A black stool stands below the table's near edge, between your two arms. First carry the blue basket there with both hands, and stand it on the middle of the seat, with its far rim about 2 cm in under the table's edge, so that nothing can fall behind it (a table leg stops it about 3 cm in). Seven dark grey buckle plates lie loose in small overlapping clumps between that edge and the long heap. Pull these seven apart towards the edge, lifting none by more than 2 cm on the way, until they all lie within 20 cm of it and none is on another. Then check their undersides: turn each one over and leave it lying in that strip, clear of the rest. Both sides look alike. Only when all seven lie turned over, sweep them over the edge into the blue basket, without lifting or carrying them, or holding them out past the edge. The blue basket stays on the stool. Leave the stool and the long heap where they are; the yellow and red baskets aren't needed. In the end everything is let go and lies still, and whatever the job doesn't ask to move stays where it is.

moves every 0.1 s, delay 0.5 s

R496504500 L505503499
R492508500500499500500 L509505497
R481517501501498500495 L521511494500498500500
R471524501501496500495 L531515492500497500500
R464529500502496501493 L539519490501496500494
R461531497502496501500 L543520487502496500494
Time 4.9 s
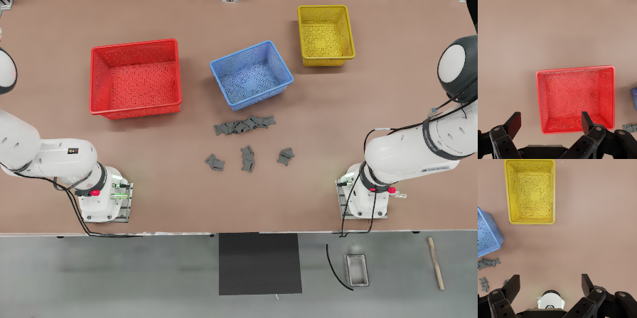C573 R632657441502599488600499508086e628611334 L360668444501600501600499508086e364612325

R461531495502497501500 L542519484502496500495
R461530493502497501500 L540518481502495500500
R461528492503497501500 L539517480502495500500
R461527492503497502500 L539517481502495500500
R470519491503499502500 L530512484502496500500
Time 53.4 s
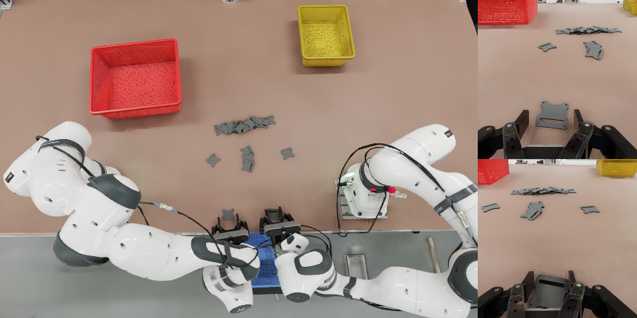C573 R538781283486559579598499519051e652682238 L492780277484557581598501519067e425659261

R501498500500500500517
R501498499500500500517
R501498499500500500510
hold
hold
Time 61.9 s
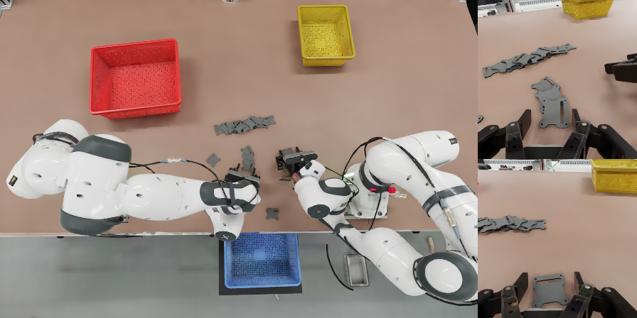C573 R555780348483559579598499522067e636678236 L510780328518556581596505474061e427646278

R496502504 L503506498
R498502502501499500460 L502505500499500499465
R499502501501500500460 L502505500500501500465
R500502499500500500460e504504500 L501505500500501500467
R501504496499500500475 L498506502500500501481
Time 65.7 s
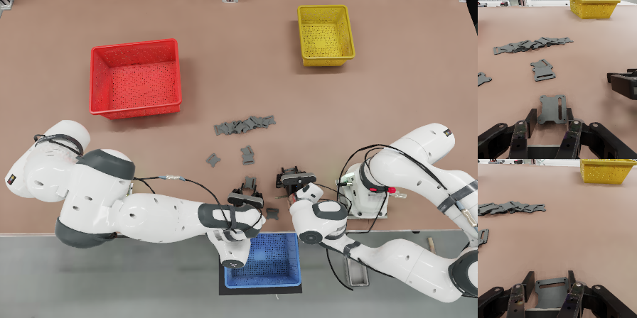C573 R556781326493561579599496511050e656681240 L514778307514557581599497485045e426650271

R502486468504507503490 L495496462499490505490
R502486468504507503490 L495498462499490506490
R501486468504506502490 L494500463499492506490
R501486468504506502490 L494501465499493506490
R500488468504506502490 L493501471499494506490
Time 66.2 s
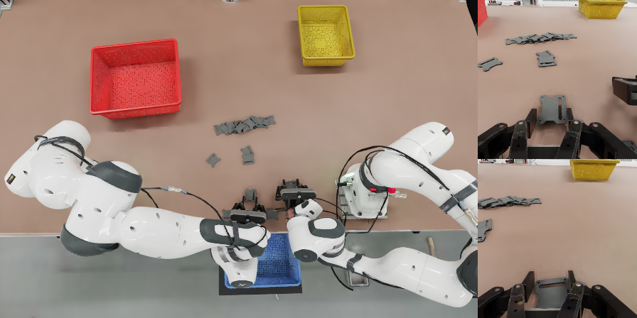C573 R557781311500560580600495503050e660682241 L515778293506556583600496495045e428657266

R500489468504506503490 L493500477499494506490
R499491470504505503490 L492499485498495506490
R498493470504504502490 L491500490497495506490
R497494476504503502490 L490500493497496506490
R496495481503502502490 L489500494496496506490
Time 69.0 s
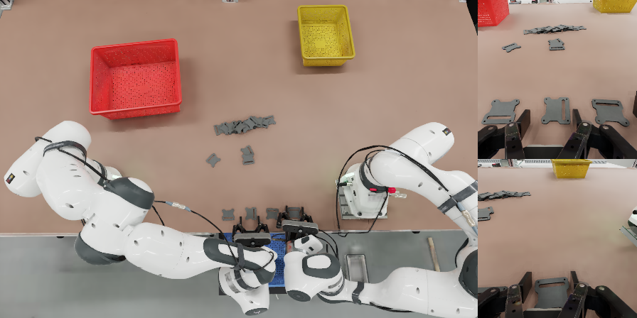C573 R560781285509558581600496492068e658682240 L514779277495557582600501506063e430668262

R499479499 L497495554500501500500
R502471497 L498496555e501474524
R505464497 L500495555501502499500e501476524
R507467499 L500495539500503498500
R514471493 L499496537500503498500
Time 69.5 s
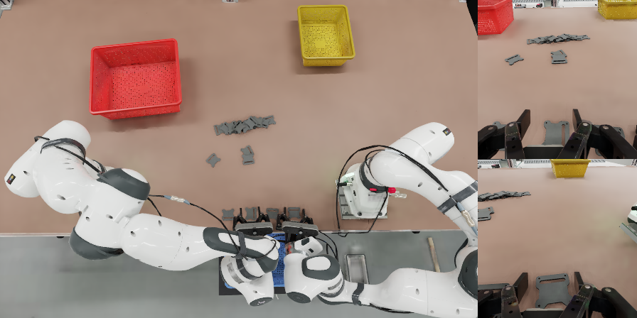C573 R559781285509558581600497491067e657682240 L513773288490557582599502510063e430662266

R520475489 L499495538500503498500
R525477484 L499495544500503498500
R521478488 L500496535500503498500
R519480491 L500496539500503498500
R516481495 L501495542501504498500
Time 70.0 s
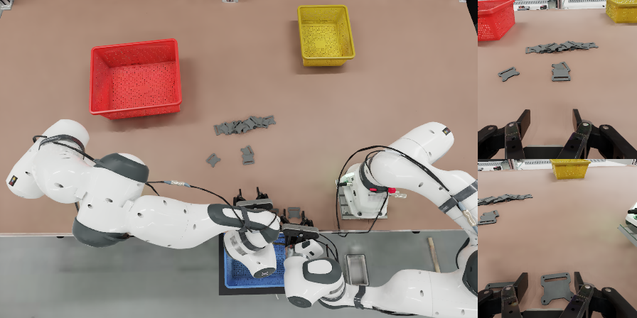C573 R558776282508558581600499491067e659681241 L512773306487557581599503514063e431657273

R515482496 L501495547501504499500
R513482498 L500495537501504499500
R511482500 L500497535500503499500
R509482502 L500498532500504499500
R508482504 L501498531500504499500
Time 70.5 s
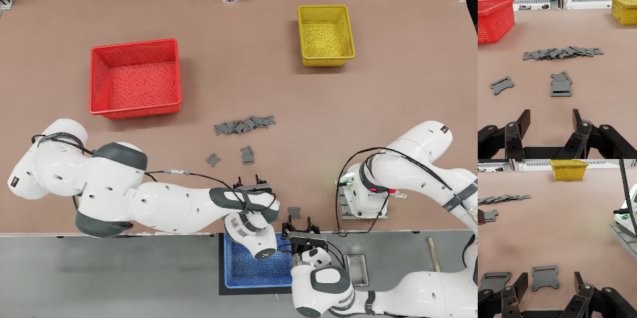C573 R563775276507558581600498493067e663681242 L511773319485557581599503516063e432654278

R508482504 L501498529500504499500
R509485503 L501501523500504499500
R509491502 L502503518500504499500
R508496502 L502504514501505499500
R505499502 L503505512501505499500
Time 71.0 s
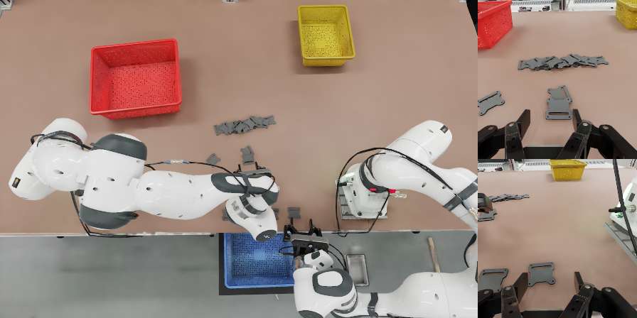C573 R564774275507557582600499493067e664679243 L511773331484557581598503518063e433653283

R501501502 L503506511501505499500
R497501501 L504507511501505498500
R495502501 L505509512502504498500
R495502500 L505509511502504498500
R496502500 L506507510502504498500
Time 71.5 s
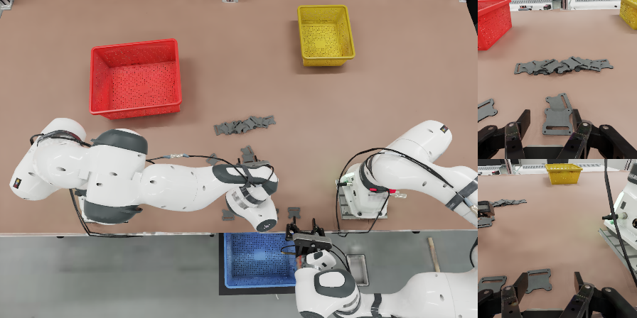C573 R567770275510557581599497490067e664675244 L510775337483557580598504519063e434653285

R497501501 L507506508502504498500
R497501501 L507504508502504498500
R498501501 L508503507502504498500
R498501501 L508503507502504498500
R498501501 L506503506502504498500
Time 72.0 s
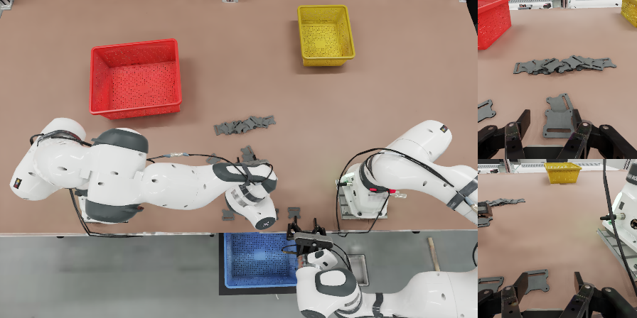C573 R567770275509558581600497490067e664674244 L509777338482558580598504519063e434653285

R498501501 L503502504501502498500
R498501501 L500501502
R497500501
R497500501
R498500500 L499498499
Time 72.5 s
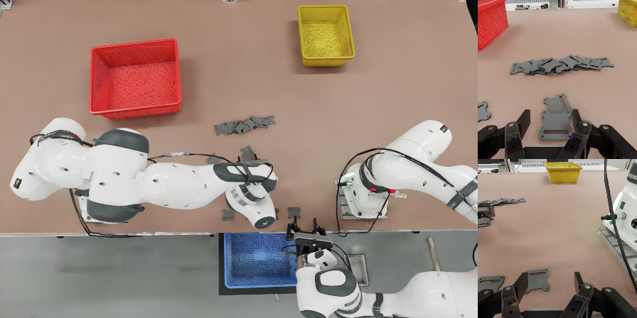C573 R567770275509558581600497491067e664674244 L511777340485557581599504516063e434654285

L499498499
L499498499
R500501497 L499498499
R500501497 L499498499
R500501497 L499498499
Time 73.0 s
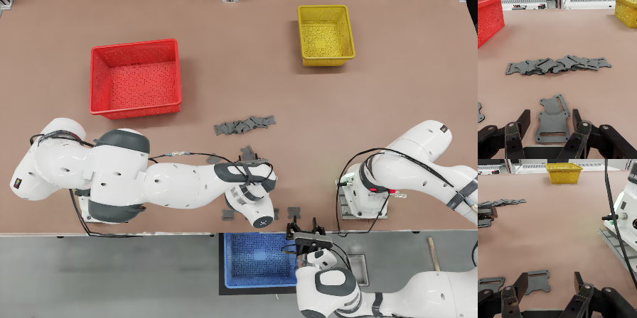C573 R567770276509557582600498491067e664674244 L511778340486557581599502515063e435654285

R500501498 L499498499
L499498499
L499498499
L499498499
L499498500
hold
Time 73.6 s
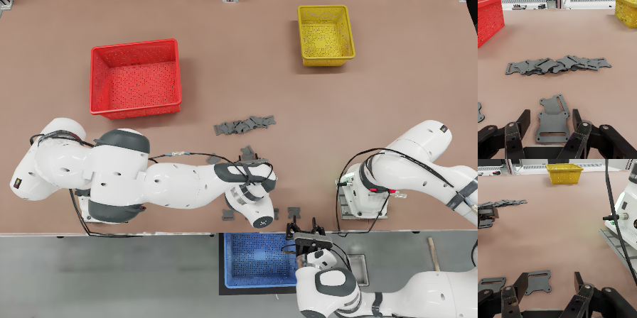C573 R566771276508557582600499491067e664675244 L511778340486557581599502515063e435654285

hold
hold
hold
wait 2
L501503500
L501505500500498500500
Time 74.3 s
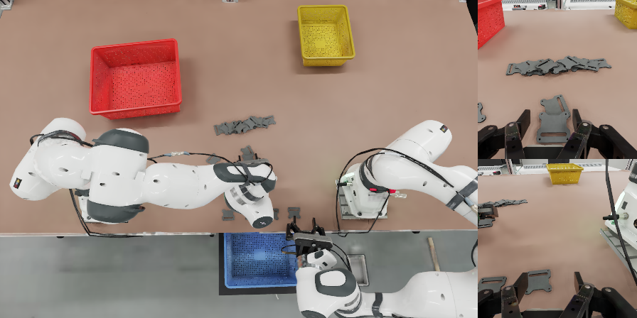C573 R566771276508557582600499491067e664675244 L511777340486557581599502515063e434654285

L501508500
L501511500500497500500
L501511500500497500500
L501513500
L501516500
L501517500
L502518499
L503516499
L504514498
L505512498
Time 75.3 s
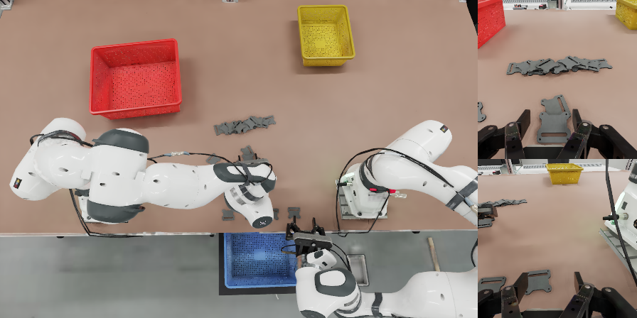C573 R566771276508557582600498491067e664675244 L510778340486557581599501516063e435654285

L506511498
L505510498
L503509499
L501506499499498501463
L499505499499498501463
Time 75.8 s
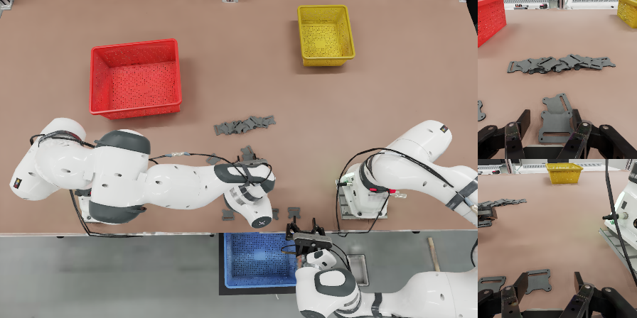C573 R566771276509557582600498491067e664675244 L510780341486556581599502516063e435655285

L498505499498499501465
L498507499498499501481
L496506499498499501482
L495506499498499501482
L495506499
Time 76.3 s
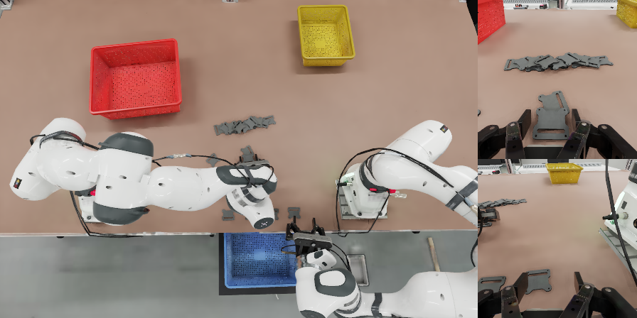C573 R566771276509557582600498491067e664675244 L512780340485556582598501517044e436657285

L495506499
L495506499
L495506499
L495506499
L495506499
L495506499
L495506499
L495506499
L495506499
L495506499
L495506499
L495494499
L495482499
L496482495
L496482491499501502490
L496483483499502502490
L496483475500503501490
L496483468500504501490
L496483464501505501490
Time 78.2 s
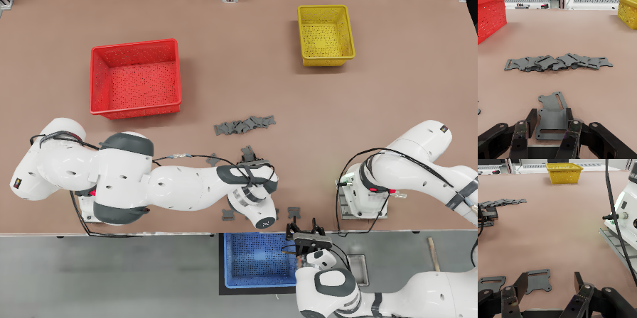C573 R566771276509557582600498491067e664675244 L512780340485556581598500519044e436657285

L496484462501505501490
L495484462502504501490
L495484463502503500490
L496484463502503500490
L497484464502503499490
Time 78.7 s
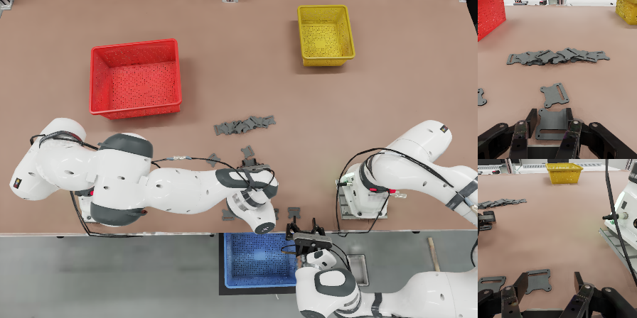C573 R566771276509557582600498491067e664675244 L513781332487558580599501515044e435657283

L498483465502503499490
L498484465502503499490
L498484466503503500490
L498487467503502500490
L499490469503502499490
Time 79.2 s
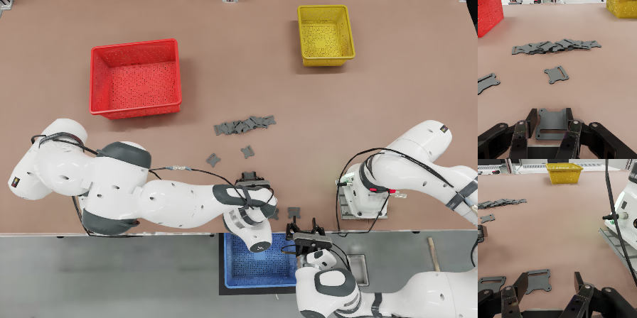C573 R566771276509557582600498491067e664675244 L513781318491558581600502510044e433657278

L500492476503501499490
L501493483504501499490
L501494492504500499490
L501494496503500499490
L501494498
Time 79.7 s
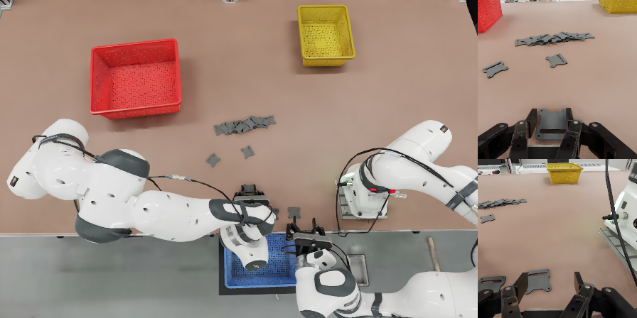C573 R566771276509557582600498491067e664675244 L512780306494559580600502506044e432657274

L501494498
L500494498
L500494498
L500494498502500499520
L500495499502500499520
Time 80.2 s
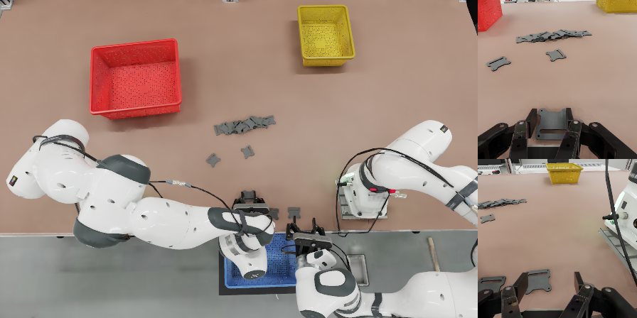C573 R566771276509557582600498491067e664675244 L512781301495559581600502505044e431658272

L500495500502500500520
L501495502502500500510
L501496503
L502497503
L501499503
hold
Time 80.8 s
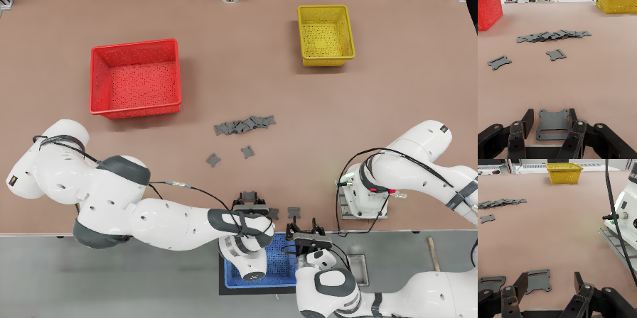C573 R566771276509557582600498491067e664675244 L512780300495558581600501505064e431659271

hold
hold
hold
hold
hold
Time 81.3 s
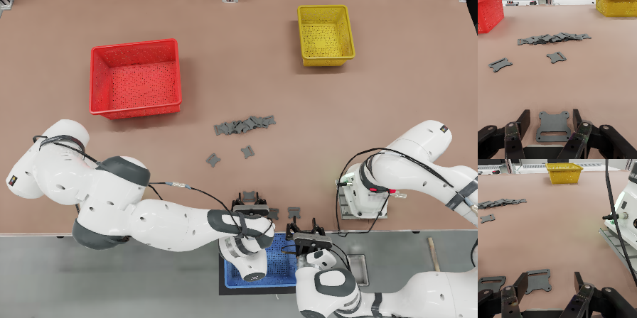C573 R566771276509557582600498491067e664675244 L512779300495557582600501505063e431659271

L501494500
L500488501
L500478510500499500500
L499470520
L498471533499497501500
L495476543498496501500
L491484545498496502500
L490491547497496502500
L491496547496497502500
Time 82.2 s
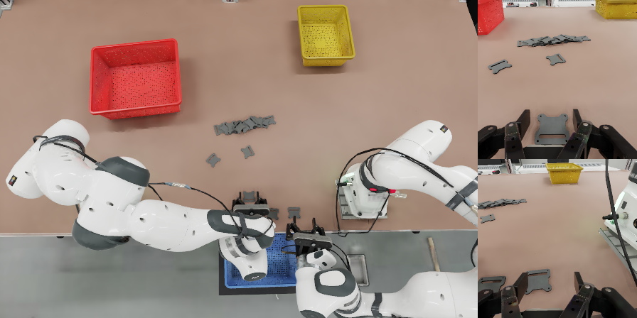C573 R566771276509557582600498491067e664675244 L513777302495556583600500506063e431658272

L492498544496498501500
L493498545496498501500
L494498546496498500500e502484529
L495497543497499500500e501484528
L496498540497500500500
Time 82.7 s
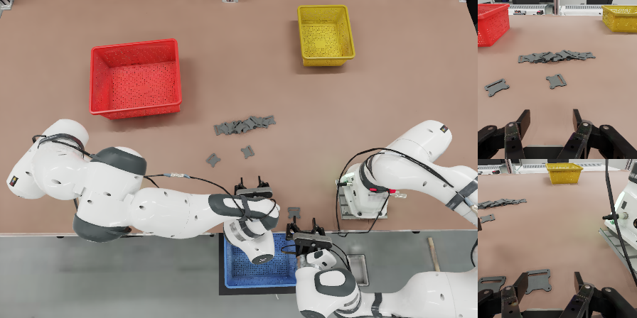C573 R566771276509557582600498491067e664675244 L513771318489554583599500513063e432655276

L496499534496500500500
L496500527496501500500
L497500521497502500500
L498502515498503500500
L498504510498503501500
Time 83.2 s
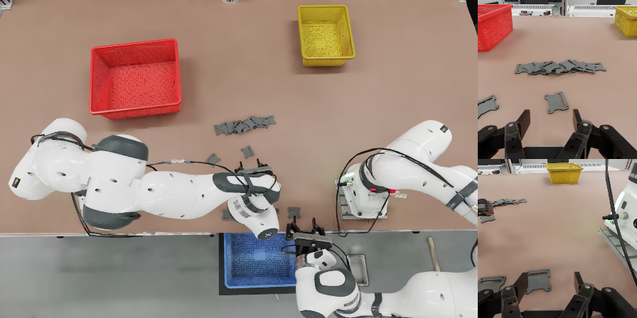C573 R566771276509557582600498491067e664675244 L512772336483554582598500520063e434654283

L499506507498503501500
L499508507498503500500
L500509507498503500500
L500512508498503500500
L501513508498503500500
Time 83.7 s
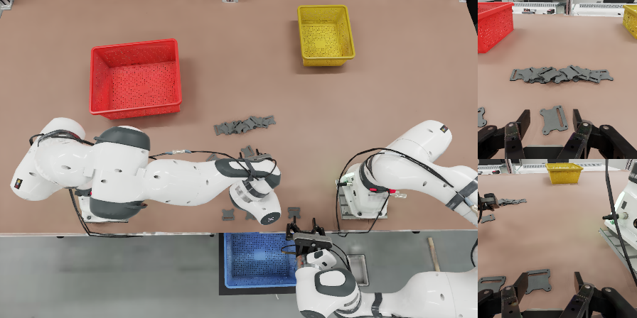C573 R566771275509557582600498491067e664675244 L511773343481555581597500523063e435654287

L501511507498503500500
L502508506
L502506504
L503504503
L503503503
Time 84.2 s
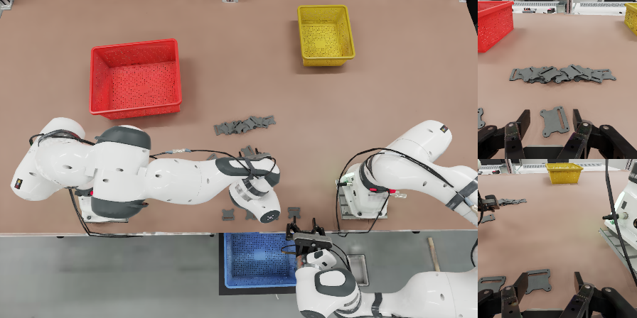C573 R566771275509557582600498491067e664675244 L511775344480556581597501523063e436655288

L503503503
L502503503
L499503502
L498502500
L498500498
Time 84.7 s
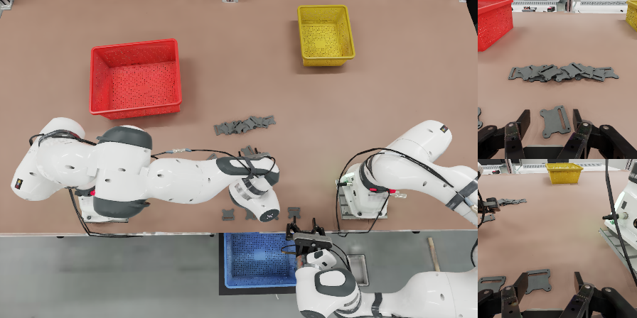C573 R566771275509557582600498491067e664675244 L511776345480556580597501523063e436655288

L499498498
L499497498
L499496499
L499496500
L499496500
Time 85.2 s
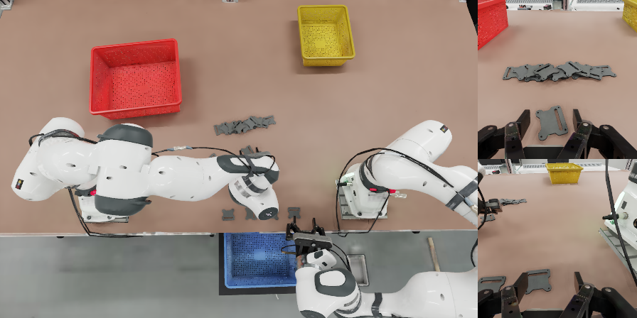C573 R566771275509557582600498491067e664675244 L511778346482557580598501521063e436655289

L498497500
L498498500
L498499500
hold
hold
hold
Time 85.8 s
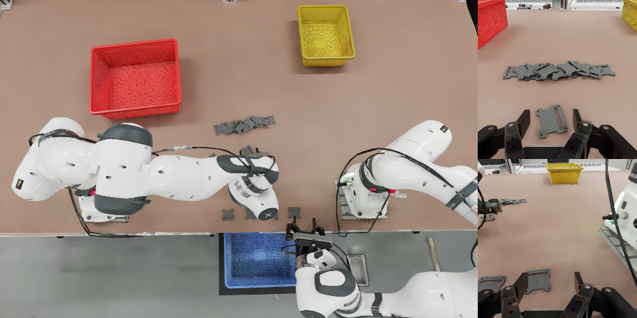C573 R566771275509557582600498491067e664675244 L512777346483557580598501520063e436655289

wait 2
R500499495 L501502500501499500500
R501499490 L501503500
R501499483 L502505500501498500500
R501499477 L502507501
R500500475 L502508501501497500500
R499500476 L503509501501497501500
R498500480 L503510501501497501500
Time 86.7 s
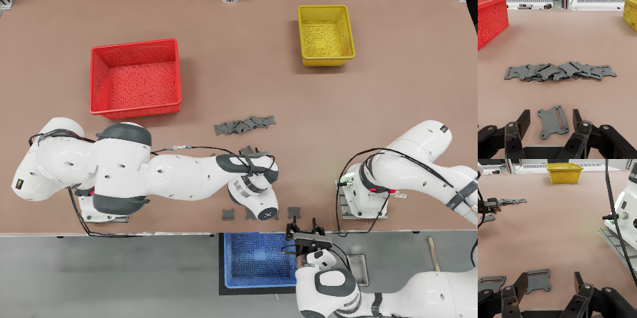C573 R567771275508557582600498491067e664675244 L511777346482557580598501521063e436654290

R497499483 L503512501
R496499485 L504512501
R496499489 L505513501
R495499491 L505514500
R495499493 L505515500
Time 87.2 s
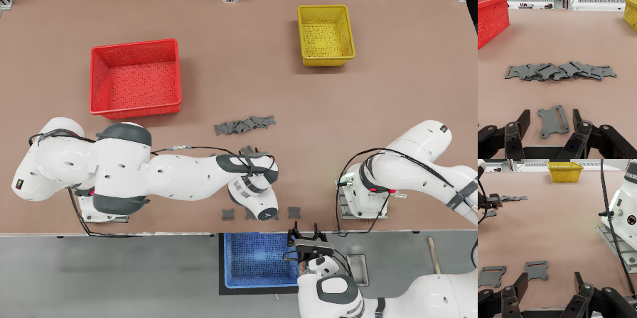C573 R568771269508558581600497493067e664675244 L511777346482557580598500522063e436655290

R495499494 L505515500
R496499494 L506513500
R496499494 L506511501
R496499495 L506509501
R497499497 L506509501
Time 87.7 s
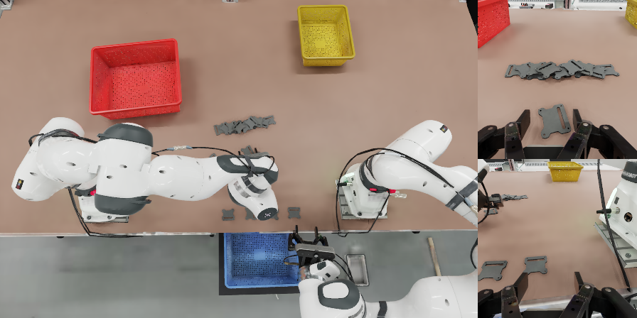C573 R568771267508558581600497493067e664675244 L510779346482557580598500522063e437656290

R498499499 L506508500
R499498501 L505508500
R500499502 L504506499500498501462
R501499502 L502505497499499500462
R502500501 L501505497498499500465
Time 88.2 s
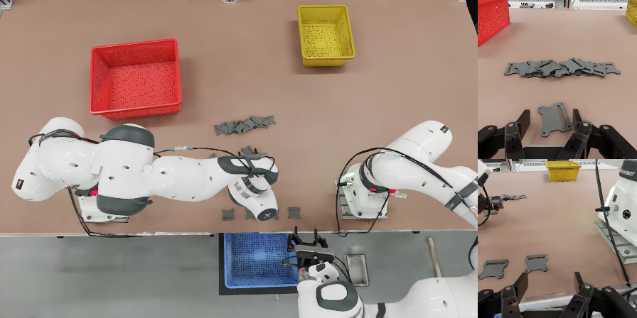C573 R567771265509558581600498491067e663676243 L511780346482557580598500522063e437657289

L500507497497500500482
L500507497497500500484
L500507497497500500484
L500507497497500500484
L500507497
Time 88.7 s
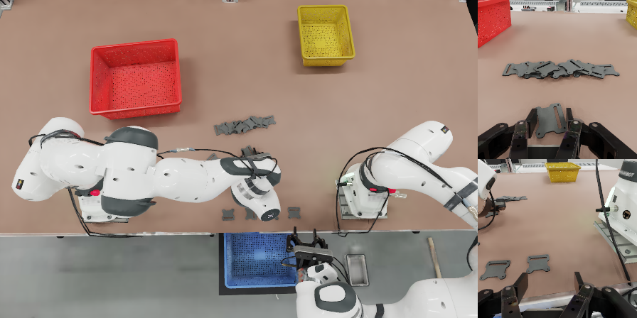C573 R567771265509557582600498491067e662676243 L512780347480555581597500524041e438659289

L500507497
L500507497
L500507497
L500507497
L500507497
L500507497
L500507497
L500507497
L500507497
L500507497
L500507497
L500495497
L500482497497500501490
L502482494497501501490
L502483490497502501490
L504486482497505502490
L506488474498507502490
L509490468498509502490
L512490465499511502490
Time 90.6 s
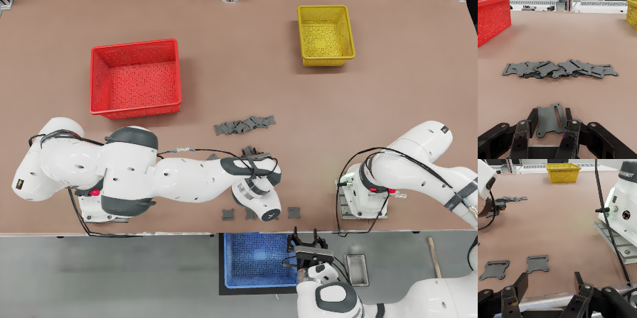C573 R567771266509557582600498491067e662676243 L513780346480555581597500524041e438659289

L514489464500512502490
L516490466501513502490
L518490467501513501490
L520490469502514501490
L521491470502514501490
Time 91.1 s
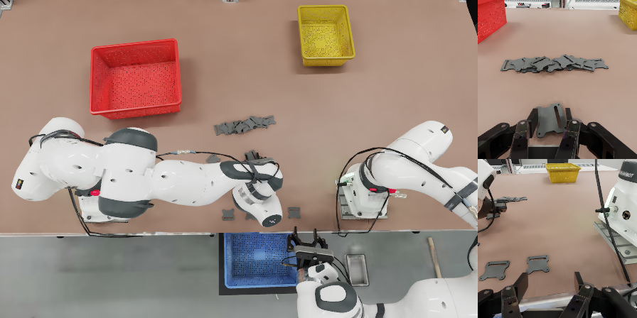C573 R567771266509557582600498491067e662676243 L516779338485557580598501519041e437659287

L522492470502514501490
L523493469502515501490
L524494469502515501490
L524495468502515501490
L525496468502515500490
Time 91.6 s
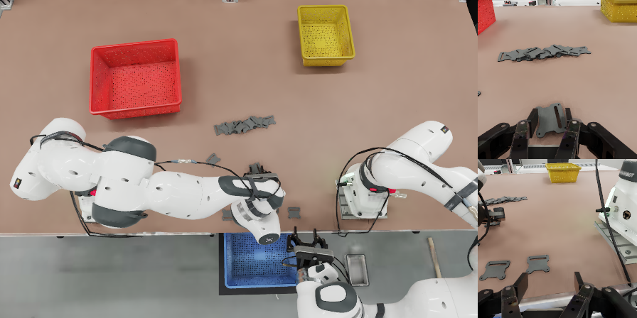C573 R567771266508557582600498491067e662676243 L521778325493558581600501507041e436659282

L525497468502514500490
L526498467502514500490
L525500468502512500490
L525501469502511500490
L522501476502509501490
